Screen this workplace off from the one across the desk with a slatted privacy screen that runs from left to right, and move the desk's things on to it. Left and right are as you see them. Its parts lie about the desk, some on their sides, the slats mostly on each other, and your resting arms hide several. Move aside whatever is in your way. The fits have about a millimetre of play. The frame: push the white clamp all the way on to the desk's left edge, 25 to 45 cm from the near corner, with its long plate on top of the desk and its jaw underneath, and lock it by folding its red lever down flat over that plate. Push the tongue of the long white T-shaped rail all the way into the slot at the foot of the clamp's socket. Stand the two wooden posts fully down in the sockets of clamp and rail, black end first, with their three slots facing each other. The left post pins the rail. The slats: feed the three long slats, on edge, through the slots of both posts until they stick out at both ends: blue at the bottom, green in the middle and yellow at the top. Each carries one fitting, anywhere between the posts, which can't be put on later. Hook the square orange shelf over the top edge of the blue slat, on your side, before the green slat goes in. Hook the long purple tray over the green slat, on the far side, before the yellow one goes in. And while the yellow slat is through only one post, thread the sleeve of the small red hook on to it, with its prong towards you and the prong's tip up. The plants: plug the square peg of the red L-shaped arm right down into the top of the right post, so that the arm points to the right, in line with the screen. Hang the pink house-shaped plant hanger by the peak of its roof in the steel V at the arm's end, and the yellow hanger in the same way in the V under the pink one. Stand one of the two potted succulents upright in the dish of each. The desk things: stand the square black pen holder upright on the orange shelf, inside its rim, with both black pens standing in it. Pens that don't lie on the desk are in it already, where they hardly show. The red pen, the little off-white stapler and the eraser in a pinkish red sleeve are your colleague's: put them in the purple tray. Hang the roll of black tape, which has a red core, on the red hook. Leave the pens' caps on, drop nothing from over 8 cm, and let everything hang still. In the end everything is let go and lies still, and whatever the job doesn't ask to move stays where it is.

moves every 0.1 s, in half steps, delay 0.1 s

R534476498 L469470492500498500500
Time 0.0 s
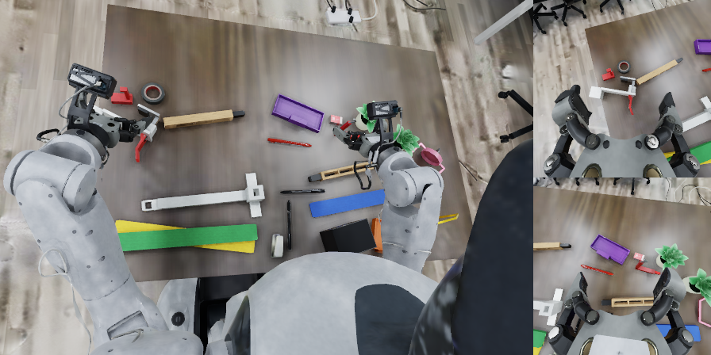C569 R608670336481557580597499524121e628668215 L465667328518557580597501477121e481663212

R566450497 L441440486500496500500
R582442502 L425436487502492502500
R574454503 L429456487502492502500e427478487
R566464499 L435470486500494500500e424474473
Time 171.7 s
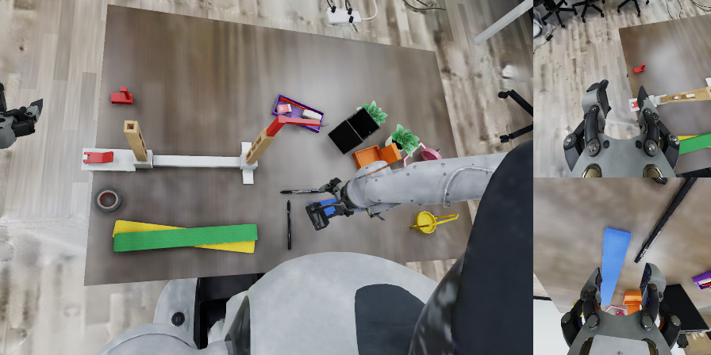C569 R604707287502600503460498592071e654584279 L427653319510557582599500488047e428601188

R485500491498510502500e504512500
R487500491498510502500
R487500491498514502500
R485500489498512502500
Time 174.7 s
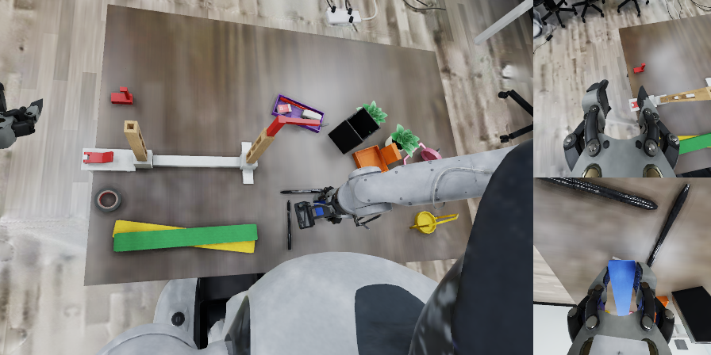C569 R599707283500600500476500597044e651584281 L427653319510557582599500488047e428601188

hold
hold
R512466499486502507490
R522432500471504514490
R536412532473510510490
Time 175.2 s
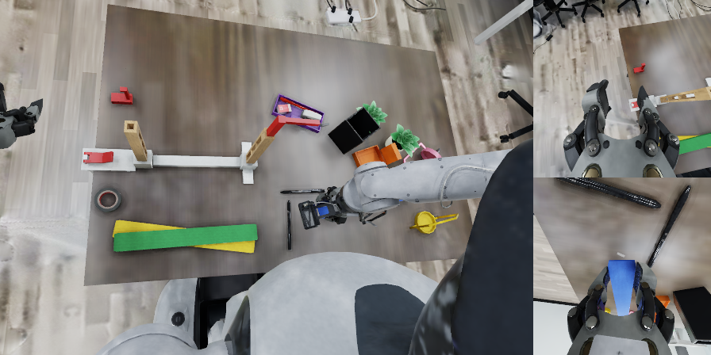C569 R602699281495599484476514596044e655579276 L427653319510557582599500488047e428601188

R548410549474512504490
R552420555492522495490
R554432554507532485490
R547442539509536487490
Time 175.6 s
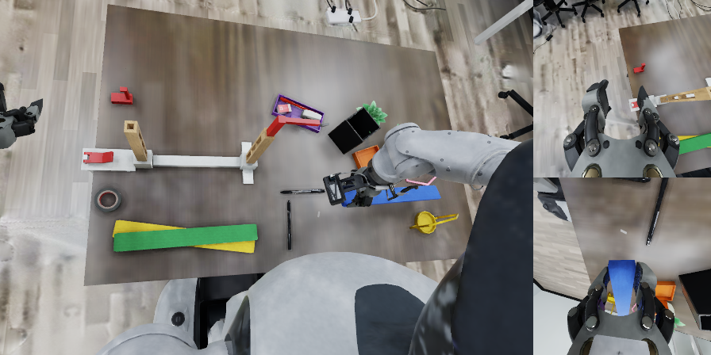C569 R612684290497598479494521598044e662570267 L427653319510557582599500488047e428601188

R542450533512536493490
R542456527510538499490e544492445
R542458527508538503490e548500443
R540462527506540506490
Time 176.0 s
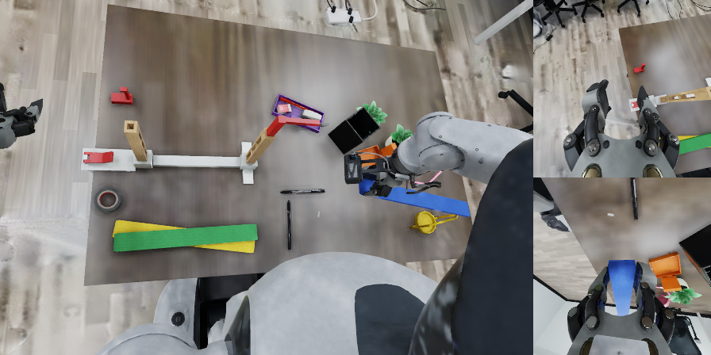C569 R621675295493599485521516596044e669567257 L427653319510557582599500488047e428601188

R540464527505540508490
R538466527505540512490
R538468527505540512490
R538472525503538514490
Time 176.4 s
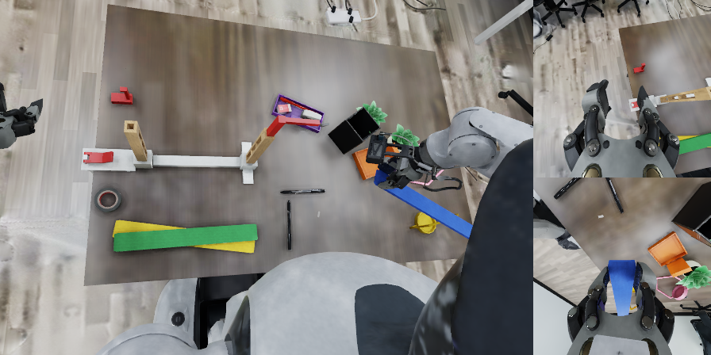C569 R627670299484598490543516589044e675569248 L427653319510557582599500488047e428601188

R538474525503536516490
R536476524501538516490
R536476522501538516490
R536478522501536518490e531552450
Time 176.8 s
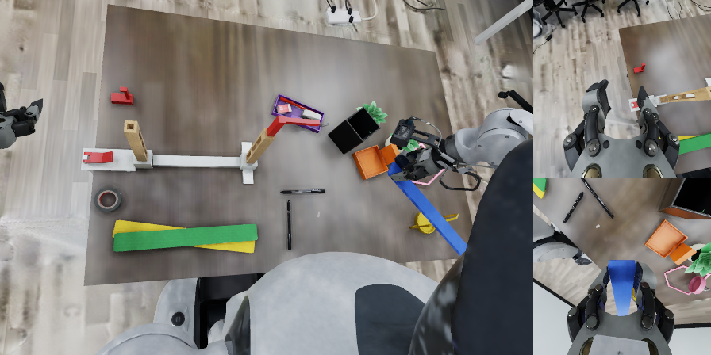C569 R635665303471596496562522575044e681574238 L427653319510557582599500488047e428601188

R534478524501536520490e529558450
R532480524502538522490
R534480522501536520490
R534482522501534520490
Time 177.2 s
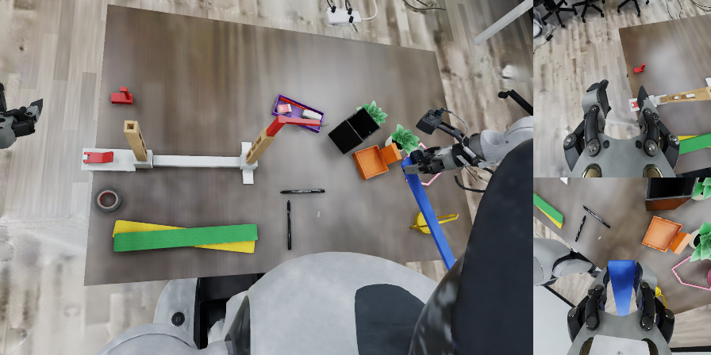C569 R642661307457590506576533555044e685581229 L427653319510557582599500488047e428601188

R536482522503536520490
R537486519501536518490
R541486517501534518490
R539490517501534518490
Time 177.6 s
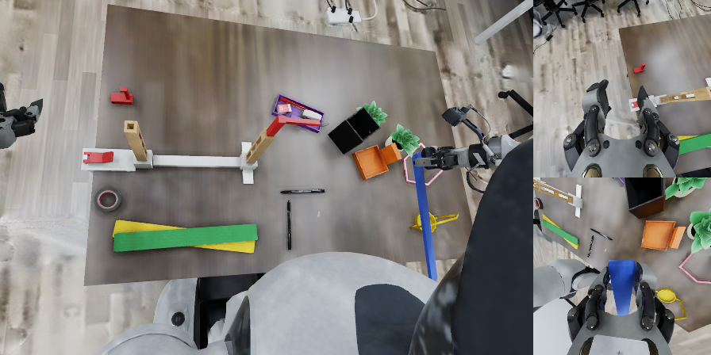C569 R648658311446582518582545536044e685579225 L427653319510557582599500488047e428601188

R539492515501534518490
R537494513501534520490
R537496513501534520490
R537500511501534518490
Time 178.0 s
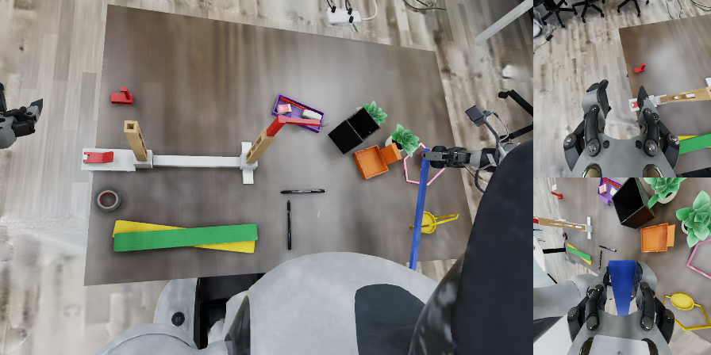C569 R655657314441573533580557516044e685576222 L427653319510557582599500488047e428601188

R535500510503532518490
R532502506503532520490
R530504506503534520490
R526508504505534520490
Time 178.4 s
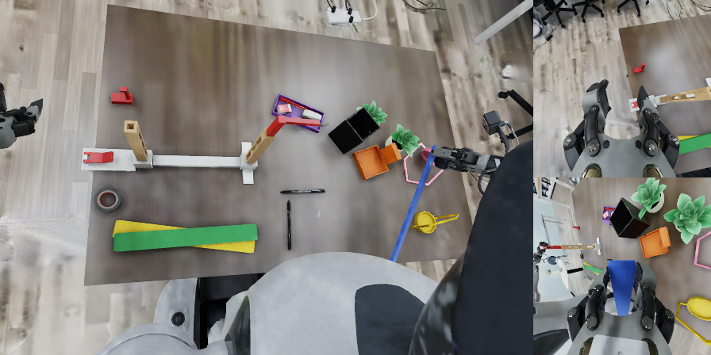C569 R660658316440564547574567502044e684575220 L427653319510557582599500488047e428601188

R518508501507532520490
R514510497507532518490
R514512495509532517490
R510514493511530519490
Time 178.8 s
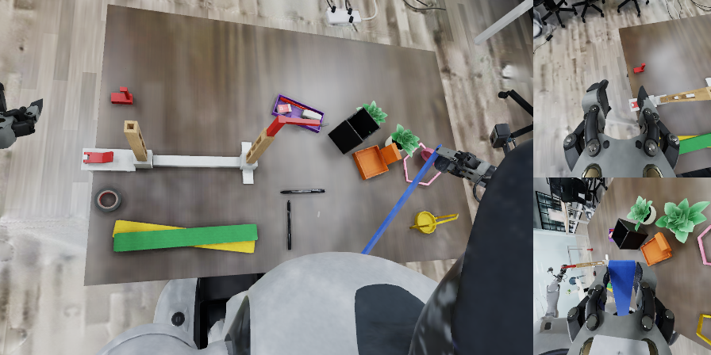C569 R664659316445552565563577491044e684574218 L427653319510557582599500488047e428601188

R506516494511530519490
R500518494513530519490
R494520494515530519490
R489524493515528519490
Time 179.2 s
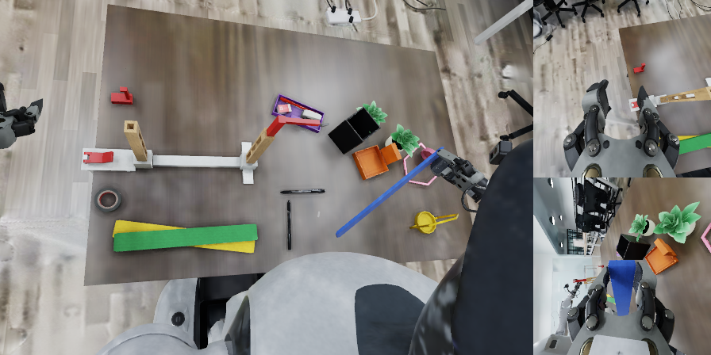C569 R665663316457535583548587487044e685577217 L427653319510557582599500488047e428601188

R488526495517528519490
R484530499519526519490e514558503
R478532502521524521490e515570509
R477530510523524520490
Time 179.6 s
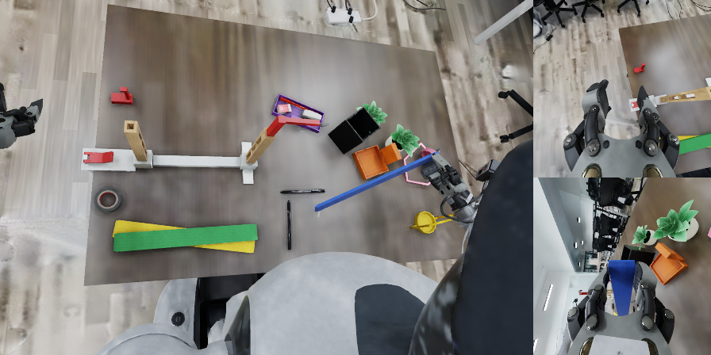C569 R663668316472516595534594494044e687588220 L427653319510557582599500488047e428601188

R475538514521524521490
R473544522522522523490
R470550526524520522490
R459556523515516521490
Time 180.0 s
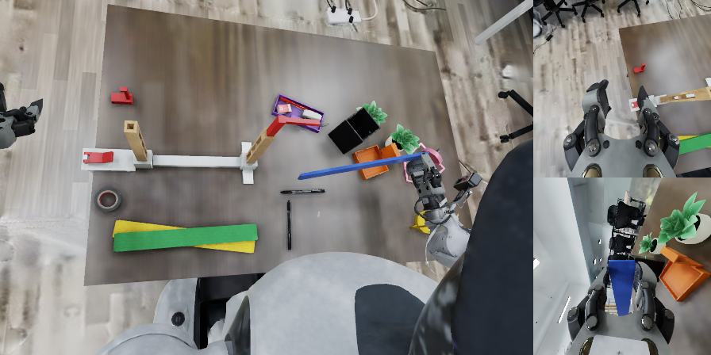C569 R660674319485498599522597505044e687604225 L427653319510557582599500488047e428601188

R449564518508512522490
R451558515505508520490
R451560509499504516490
R456558501493502515490
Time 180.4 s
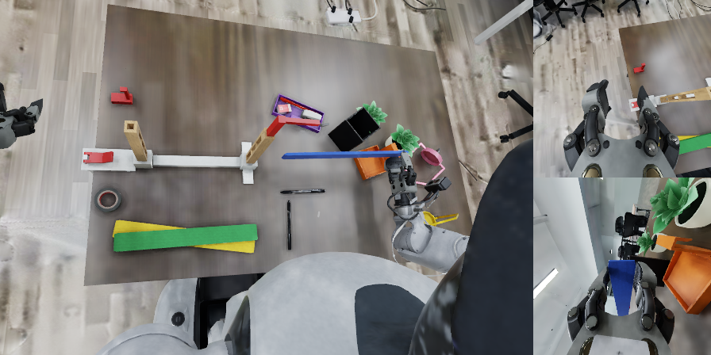C569 R651686322492493599510599507044e683620231 L427653319510557582599500488047e428601188

R462550499493502511490
R470538500495502508490
R480526499496500506490e489526489
R482520499e491524485
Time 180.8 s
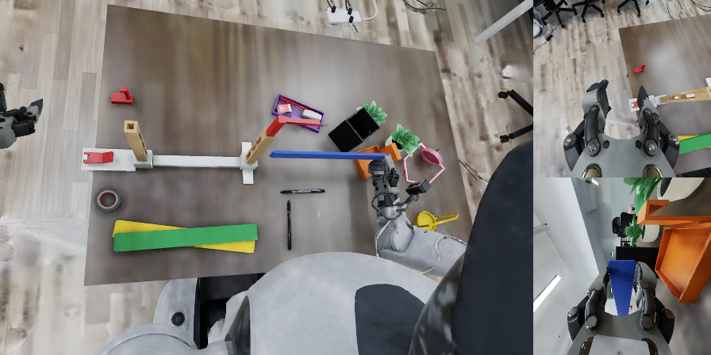C569 R644694323493497600503600503044e679629231 L427653319510557582599500488047e428601188

R488518499498502502490
R484518499
R486512501
R488510501
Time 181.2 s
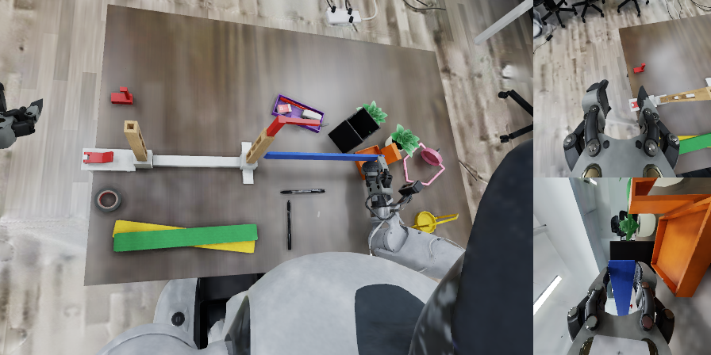C569 R641696322493498600502600503044e678632230 L427653319510557582599500488047e428601188

R490510501498502502490
R490510501e493516484
R490510501e493518480
R496508496
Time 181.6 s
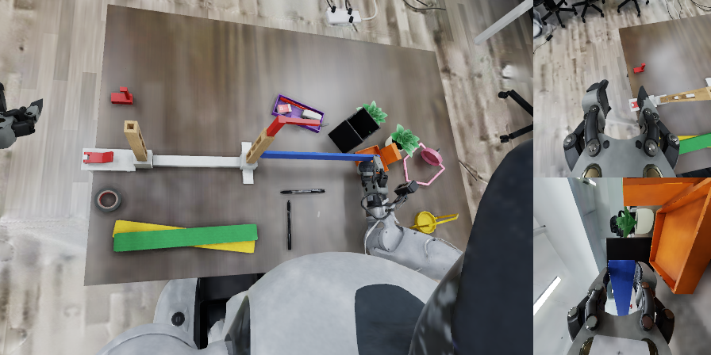C569 R639698323494498600501600502044e677634229 L427653319510557582599500488047e428601188

R500506498
hold
hold
hold
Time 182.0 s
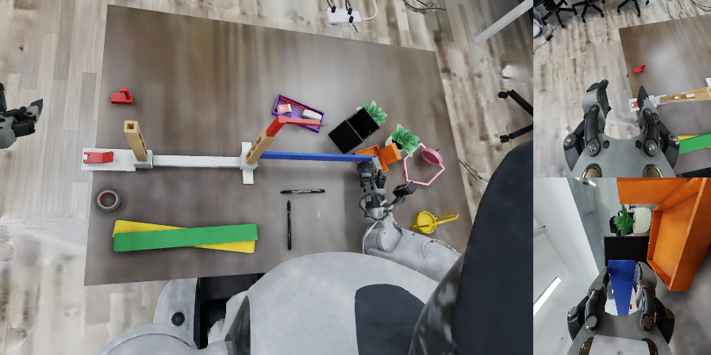C569 R639699322494498600501600502044e676636228 L427653319510557582599500488047e428601188

hold
R490498499498498500490
R482498497
R478498498
R480500497
R474500498
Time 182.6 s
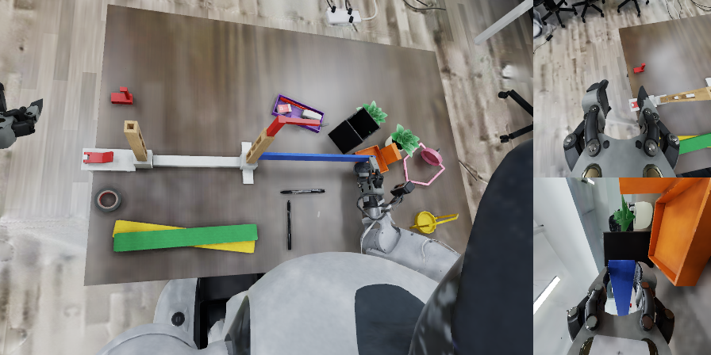C569 R635699322493499600501600501044e676637228 L427653319510557582599500488047e428601188

R470500498e491518483
R460500497e487524479
R456502495
R444500496
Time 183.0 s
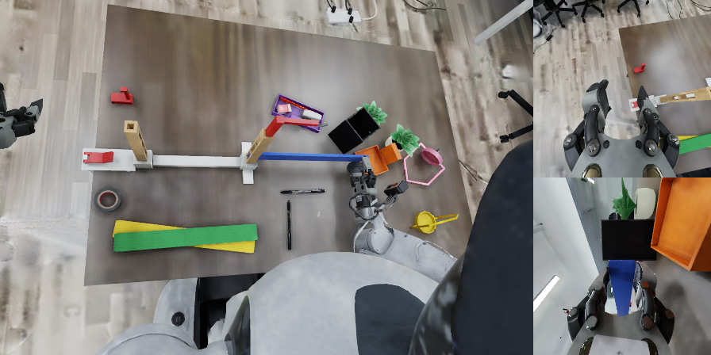C569 R628699322493499600502600501044e673641226 L427653319510557582599500488047e428601188

R434498497
R425498495
R423498495
R452498497e477526486
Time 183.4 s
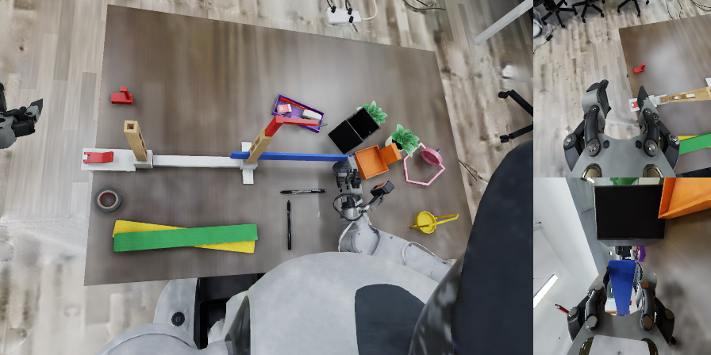C569 R613699321493499600502600501044e667647225 L427653319510557582599500488047e428601188

R452498497e475528484
R439500494
R454500495
R454500495
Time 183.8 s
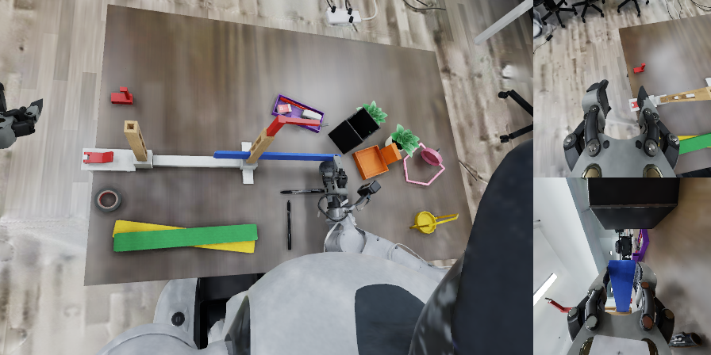C569 R604699320493499600501600501044e662652224 L427653319510557582599500488047e428601188

R440498496
R452498497
R454500497
R440498498
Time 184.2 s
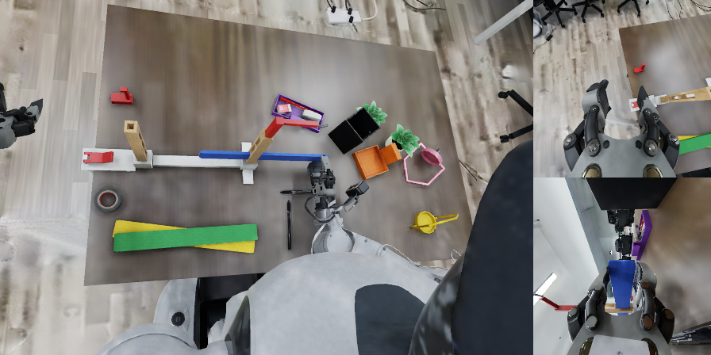C569 R596699319493499600502600501044e656656224 L427653319510557582599500488047e428601188

R452498497
R452498497e465522490
R440498498e453526489
R454500497
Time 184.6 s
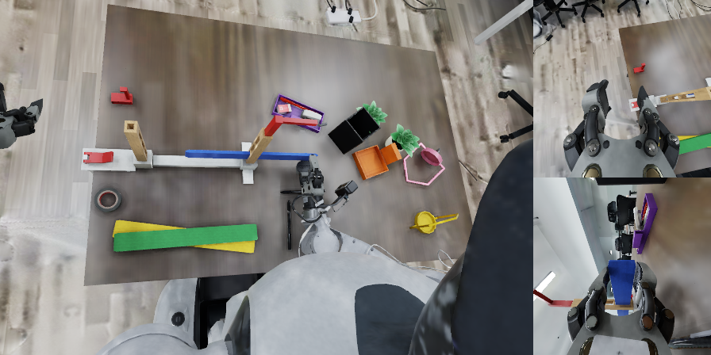C569 R584699319493499600502600501044e650660223 L427653319510557582599500488047e428601188

R460500497
R458498497
R452496497
R472498498
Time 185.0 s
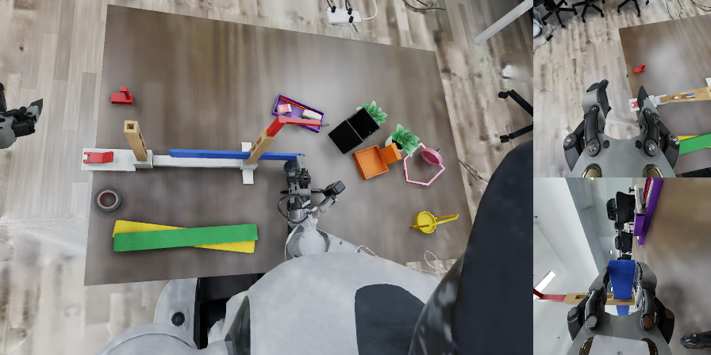C569 R576699318493500600501600501044e643664223 L427653319510557582599500488047e428601188

R476498500
R476498500
R474498500
R480498499
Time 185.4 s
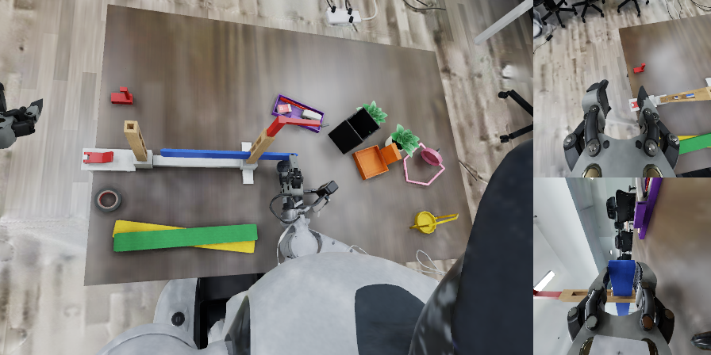C569 R571699318493500600501600501044e639665224 L427653319510557582599500488047e428601188

R484498499
R484498499
R484498499
R484498499
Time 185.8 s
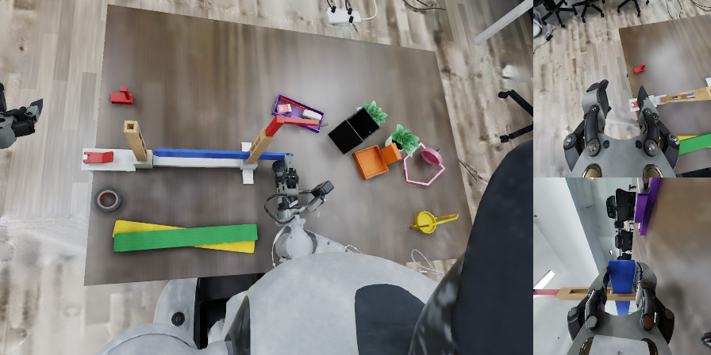C569 R568699318493500600501600501044e637666223 L427653319510557582599500488047e428601188

R488498499e487504491
R494498500e493502490
hold
hold
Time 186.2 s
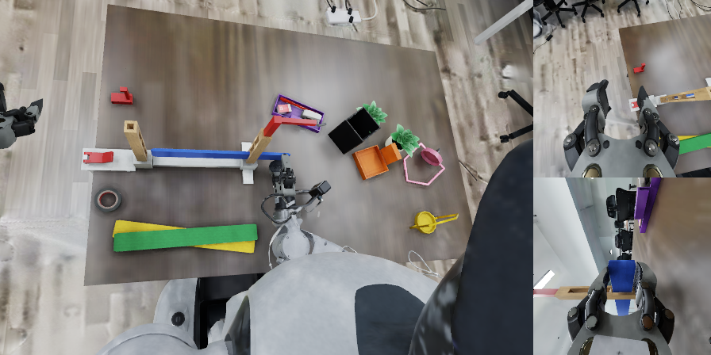C569 R567699318493499600501600501044e635666223 L427653319510557582599500488047e428601188

hold
hold
hold
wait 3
R488500499498500498490
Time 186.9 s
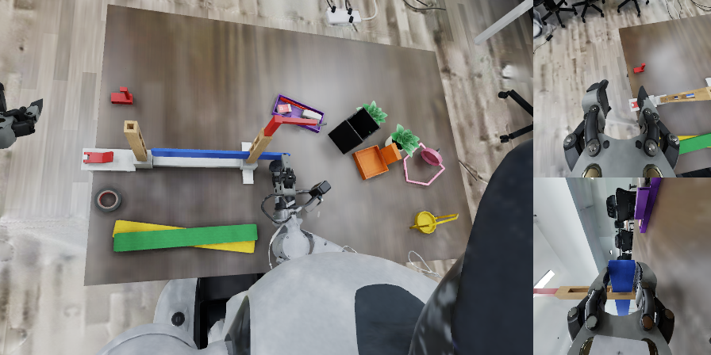C569 R567699318493499600501600501044e635666223 L427653319510557582599500488047e428601188

R478500498
R482500499
R486502499
R486500499
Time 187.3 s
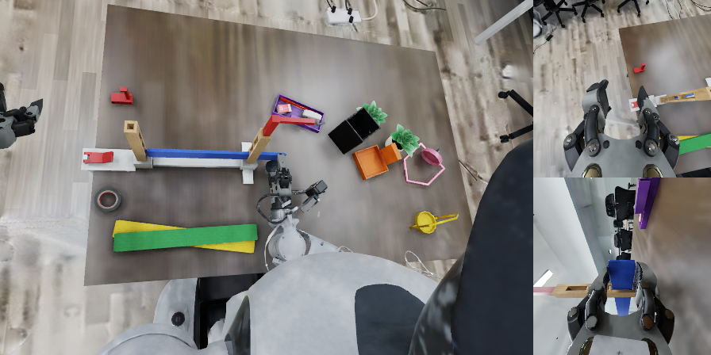C569 R563699318493500600502600500044e632667223 L427653319510557582599500488047e428601188

R486500499
R488502499
R486500499
R486500499
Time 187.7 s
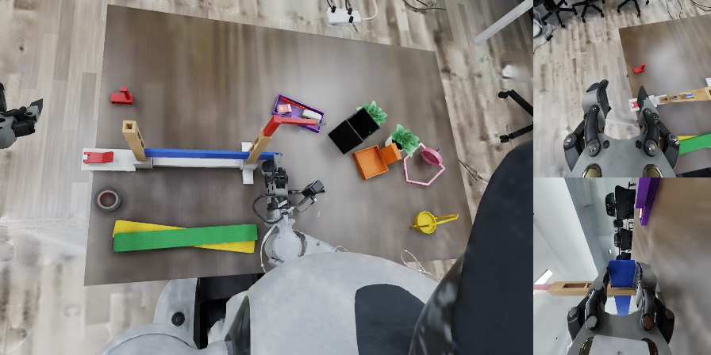C569 R560699317493500600502600500044e630667223 L427653319510557582599500488047e428601188

R492500501
hold
hold
hold
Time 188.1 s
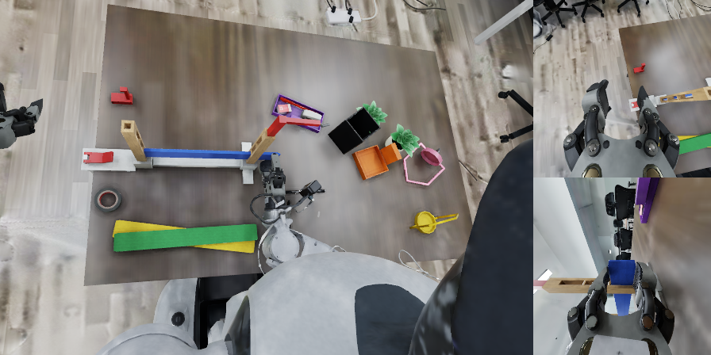C569 R560699317493500600502600500044e629668223 L427653319510557582599500488047e428601188

hold
R500502500500500500519
R500502500500500500519
R500500500500500500516
hold
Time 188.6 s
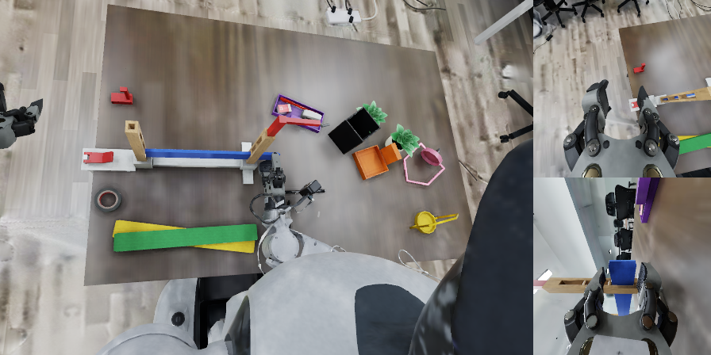C569 R559699318493500600502600500061e629668224 L427653319510557582599500488047e428601188

hold
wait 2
R525502490
R551502482
R565506489
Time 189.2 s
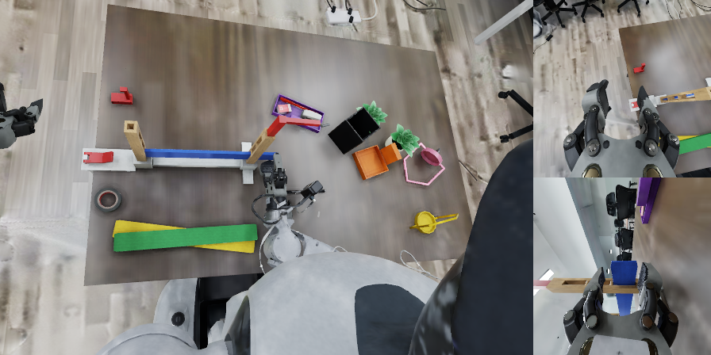C569 R565698316493500600501600500061e634667223 L427653319510557582599500488047e428601188

R564504504
R547502519
R534502528
R516500535500500500460
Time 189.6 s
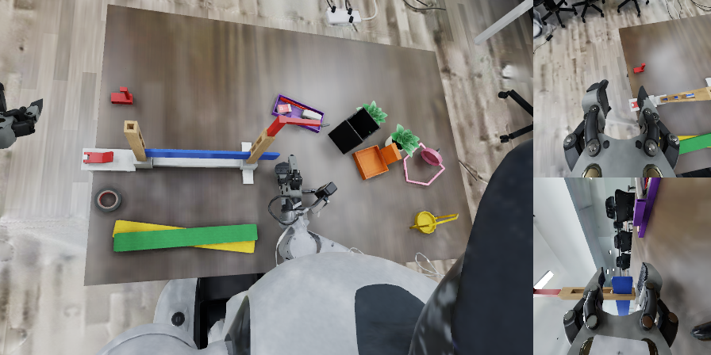C569 R573699318493501600501600500061e639665222 L427653319510557582599500488047e428601188

R507500540502500498460e489504509
R492500531502500498463e480506503
R483500519500502500482
R474500508500500500493
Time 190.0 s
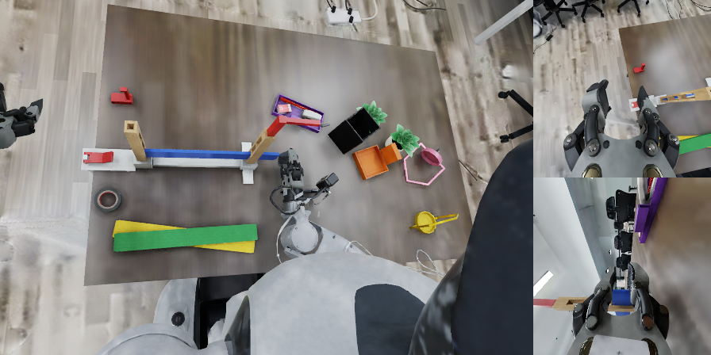C569 R571699324493500600502600500013e637666224 L427653319510557582599500488047e428601188

R474500502
R472502498
R472502498
R472500498
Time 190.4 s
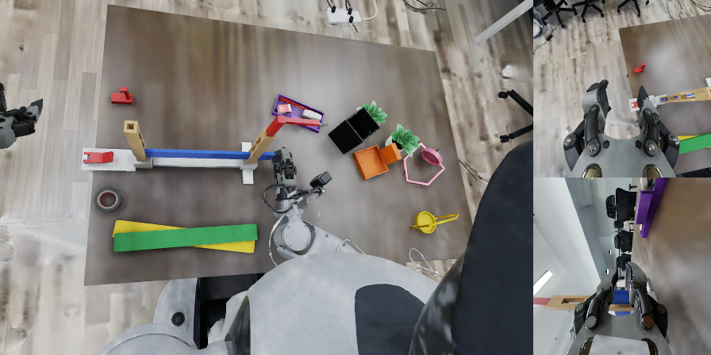C569 R566699324493500600502600501012e633667225 L427653319510557582599500488047e428601188

R472500498
R470502498
R470502500
R503498490
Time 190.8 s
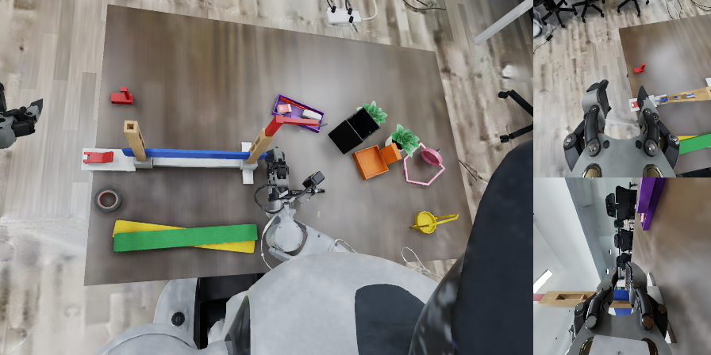C569 R561698324493500600502600501012e630667224 L427653319510557582599500488047e428601188

R535494480
R535500484e528496474
R527498480e522496472
R520490475
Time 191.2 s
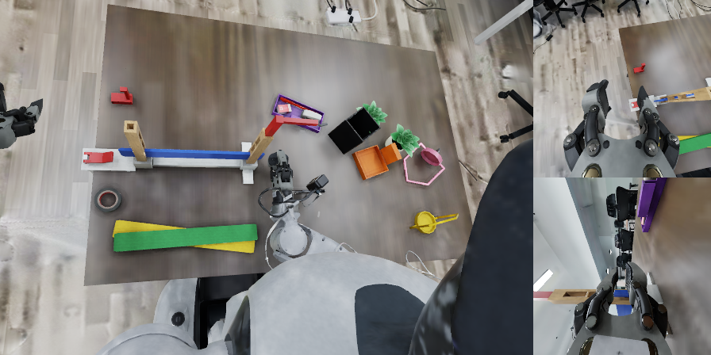C569 R565697321493499600502600501012e633667222 L427653319510557582599500488047e428601188

R520490473
R519492479
R515496483
R513496485
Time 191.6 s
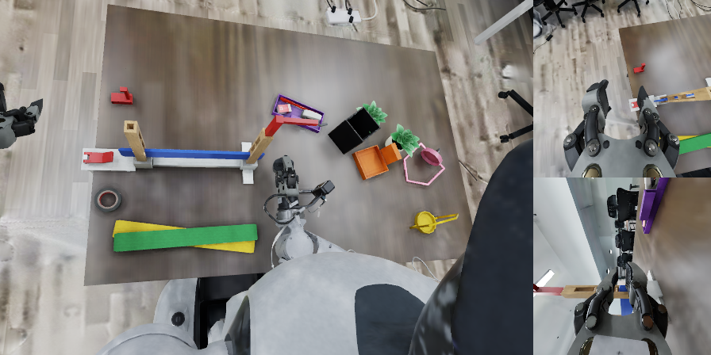C569 R569695316493499600502600501012e637666219 L427653319510557582599500488047e428601188

R511496487
R511498487
R511498487
R509498487
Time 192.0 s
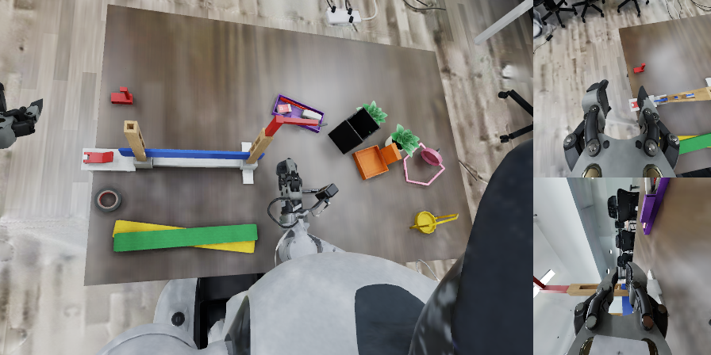C569 R570694314493499600502600501012e639665217 L427653319510557582599500488047e428601188

R505498492
R504502496
hold
hold
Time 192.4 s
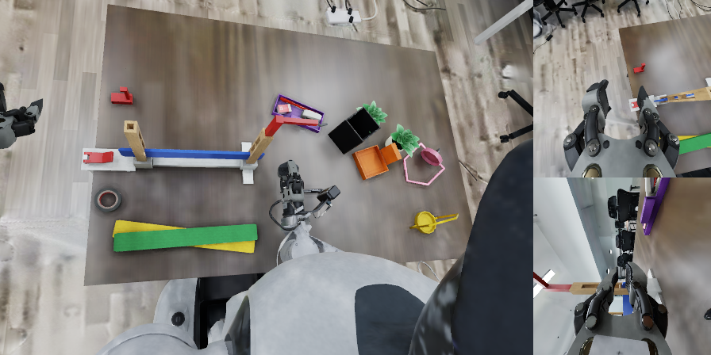C569 R571694313493500600502600500012e643664217 L427653319510557582599500488047e428601188

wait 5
R520504501495492488504
R538506501490482475500
R552506504492480468500
R554504504492480468500
R552506504492480468500
